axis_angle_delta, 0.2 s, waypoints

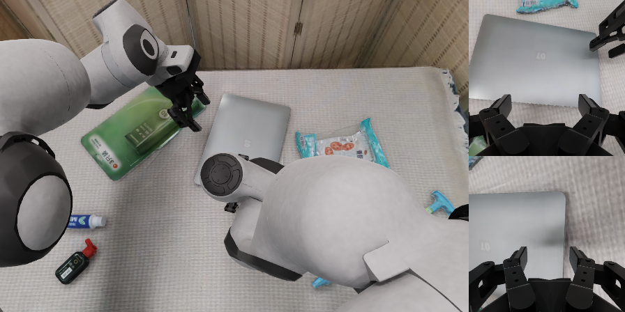R 429 -22 61, 28 -7 -96, -93 23 -29, 54. L 597 78 125, -22 -48 -85, -97 17 15, 85. Camera 152 -39 863, 41 4 -91, 2 -100 -3

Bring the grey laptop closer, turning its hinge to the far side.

right position: 0.3 0.1 0.1; rotation: -0.34 -0.94 0.07 0.3; gripper: 5.4
left position: 2.6 -3.1 0.1; rotation: -0.01 1.00 0.00 2.9; gripper: 8.5
